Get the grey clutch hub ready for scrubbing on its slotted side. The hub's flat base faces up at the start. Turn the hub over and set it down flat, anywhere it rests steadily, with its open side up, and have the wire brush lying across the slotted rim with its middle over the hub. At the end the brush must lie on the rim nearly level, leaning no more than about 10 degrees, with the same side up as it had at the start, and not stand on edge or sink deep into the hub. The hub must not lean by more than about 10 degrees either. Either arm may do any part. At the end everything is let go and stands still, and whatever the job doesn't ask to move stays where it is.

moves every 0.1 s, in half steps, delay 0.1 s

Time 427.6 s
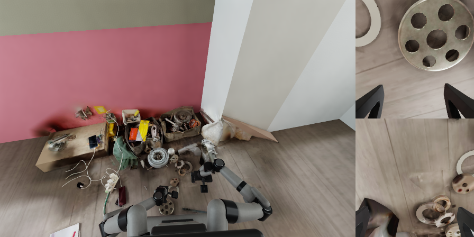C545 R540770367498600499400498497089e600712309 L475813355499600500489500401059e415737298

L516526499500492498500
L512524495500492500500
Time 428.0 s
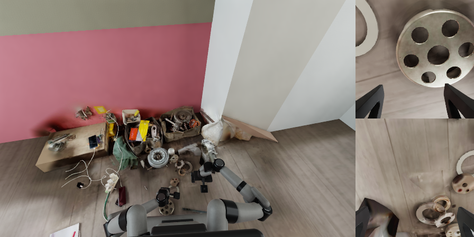C545 R540770367498600499400498497089e600712309 L477817354500600499493499400059e418740298

L506514496
L506514496
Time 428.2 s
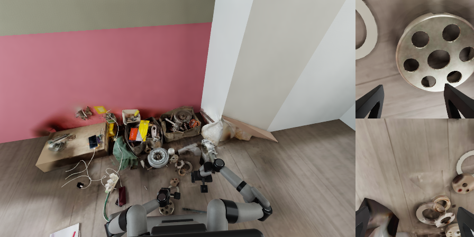C545 R540770367498600499400498497089e600712309 L478819354500600499494499400059e419741298

L506514496
L506514496
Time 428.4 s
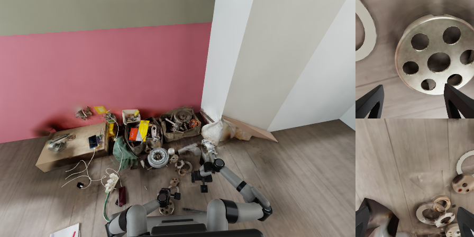C545 R540770367498600499400498497089e600712309 L478820354500600499494499400059e419742298

L506512496
L504506498
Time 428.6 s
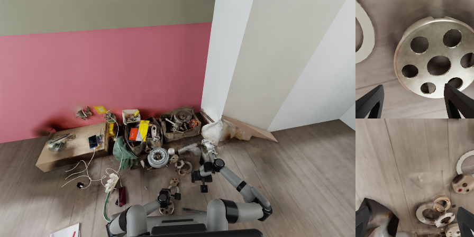C545 R540770367498600499400498497089e600712309 L479821354500600499494499400059e420743298

hold
hold
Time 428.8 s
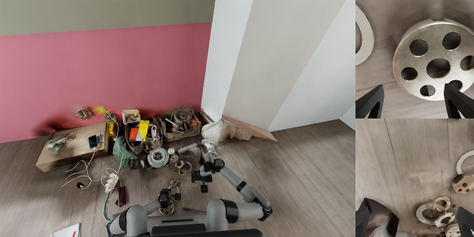C545 R540770367498600499400498497089e600712309 L479821354500600499494499400059e420743298

hold
L500518500502498500500
L500532502
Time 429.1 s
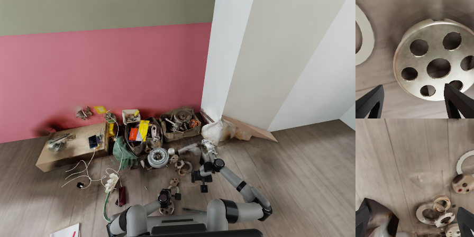C545 R540770367498600499400498497089e600712309 L479822354500600500494500400059e421744298

L500526498
L502520502
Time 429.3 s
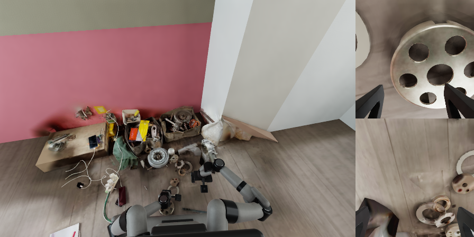C545 R540770367498600499400498497089e600712309 L479826353499600499495499400059e422745297

L502520506502498498500
L502524504
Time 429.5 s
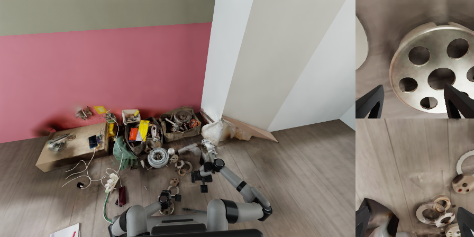C545 R540770367498600499400498497089e600712309 L479827354500600501495501400059e423746297

L500520500
L502514502
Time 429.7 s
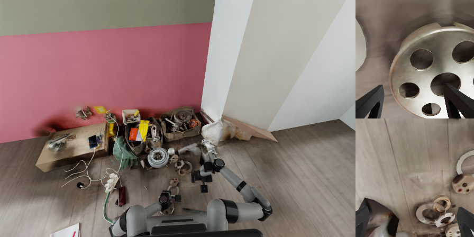C545 R540770367498600499400498497089e600712309 L479830354500600501495501400059e423747296

L502510502
L502512500
